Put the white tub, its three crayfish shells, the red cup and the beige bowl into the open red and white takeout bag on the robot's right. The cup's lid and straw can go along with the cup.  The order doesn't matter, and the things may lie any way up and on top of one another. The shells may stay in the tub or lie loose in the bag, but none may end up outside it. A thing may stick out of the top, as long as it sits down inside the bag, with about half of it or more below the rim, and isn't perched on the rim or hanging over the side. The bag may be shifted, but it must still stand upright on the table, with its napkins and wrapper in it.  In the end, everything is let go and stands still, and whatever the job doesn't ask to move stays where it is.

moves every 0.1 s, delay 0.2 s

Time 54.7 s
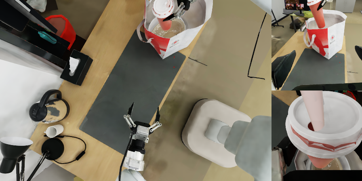C587 R531669344431572490487502599075e655619299 L515658246523531592597498476097e558659112

R503531512496504497490e491507501 L499502498
R502531512497505497490 L499502498e502493497
R501530510497505498490 L499502498e502492497
R503531510497504497490 L498502498
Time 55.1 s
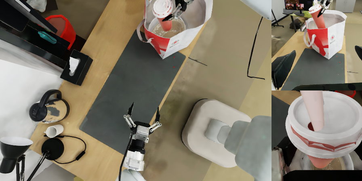C587 R533682350434575491493506600075e653623301 L515658246524530592597498476097e558659112

R503531508496504497490 L499502498
R501531509496505498490 L499502498
R502531510497505498490 L499502498
R502531508497505498490e491511502 L499502498
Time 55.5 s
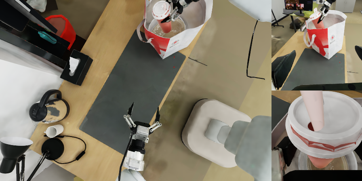C587 R534695354437577492500510599075e650628303 L515658246523531592597498476097e558657112

R502530507496505498490e490511501 L499502498
R503532508497504497490 Le502493498
R502531509497504498490 Le502492498
R501527508497504498490
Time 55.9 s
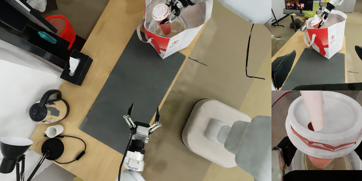C587 R536709358440580493508514599075e648633304 L515659246524530592597497476097e559657112

R501517504498503499490
R499512503499503500490
R499512502498503500490
R500514501
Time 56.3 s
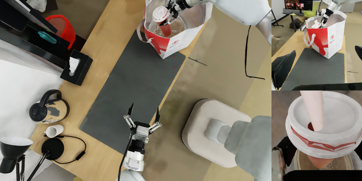C587 R537718361442581495513516598075e645638306 L515659245523531592597498476097e559655111

R500510502498502500490e492503497
R498506502e491501495
R498503500 Le502494499
R498503499 Le502493499
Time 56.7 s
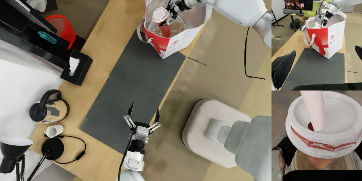C587 R538723363442582494516518597075e644640306 L515659245523531592597498476097e559655111

R498503499499501500490
R498506500
R498505500
R497503499
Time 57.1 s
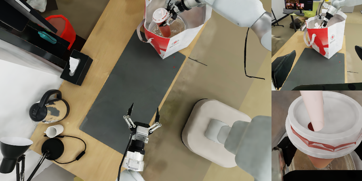C587 R539725363443582495517518597075e643640305 L515659245523531592597498476097e559653111

R497500498499501501520e494498495
R497498498499501501520e494497495
R498498498500499500517
R496497498500499501506
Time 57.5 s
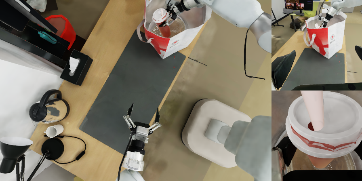C587 R539727364443582495518519597088e642641305 L515659245523531592597498476097e559653111

R497498499
R498499498
R498499498
R498499498
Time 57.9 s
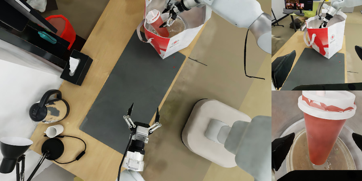C587 R539727363443582495518519597093e641641304 L515659245523531592597498476097e559653111

R497498499
R497498499
R497498498
R498499497
R498499497
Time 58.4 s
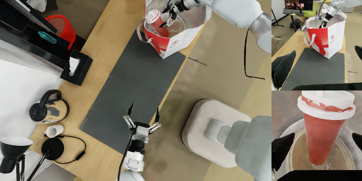C587 R539727364443582495518518597093e641641304 L515659245523531592597498476097e559653111

R498498498
R497498498
R498498498
R498498499
R498498500
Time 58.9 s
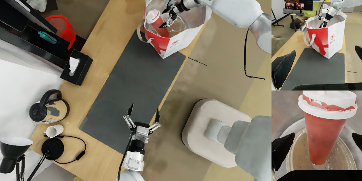C587 R538727363443582495517519597093e641641304 L515659245523531592597498476097e559653111

R499499500
hold
R499501498
hold
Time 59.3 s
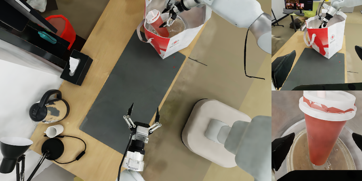C587 R538726363443582495517518597093e642639304 L515659245523531592597498476097e559653111

hold
R507493498
R516487498499500500500
R525477499499499500500
R530473497498498499500
R528463492
R527457490499498500500
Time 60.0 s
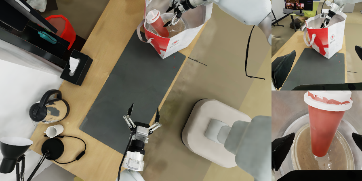C587 R547718362443582492516520597093e649631304 L515659245523531592597498476097e559653111

R523452486500497501500
R520453486
R517452484500498501500
R517452484500498502500
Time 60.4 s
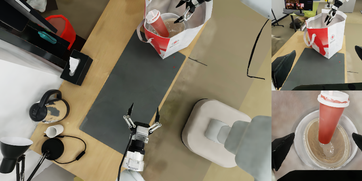C587 R555701358443581491514520597093e658620301 L515659245523531592597498476097e559653111

R516452484501498502500e530478489
R516453484501498502500
R511464486
R509475491
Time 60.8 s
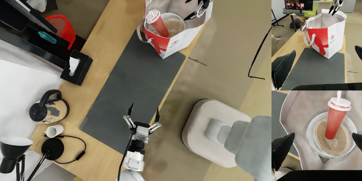C587 R562679351441580490510520597093e669610296 L515659245523531592597498476097e559653111

R506491496
R502496499
hold
hold
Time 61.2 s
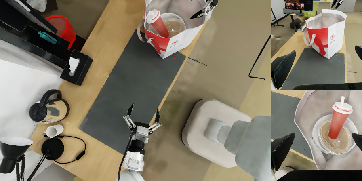C587 R564673349440579490510520598093e674607294 L515659245523531592597498476097e559653111

hold
hold
hold
hold
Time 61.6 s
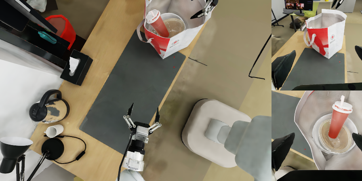C587 R564673349440579490510520598093e674607294 L515659245523531592597498476097e559653111

hold
hold
hold
hold
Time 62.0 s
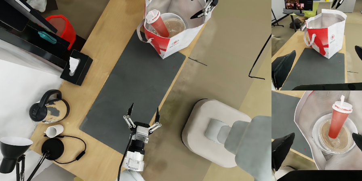C587 R564673349440579490510520598093e674607294 L515659245523531592597498476097e559653111

hold
hold
hold
hold
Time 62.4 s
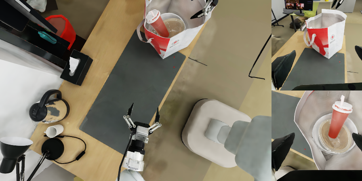C587 R564673349440579490510520598093e674607294 L515659245523531592597498476097e559653111

done
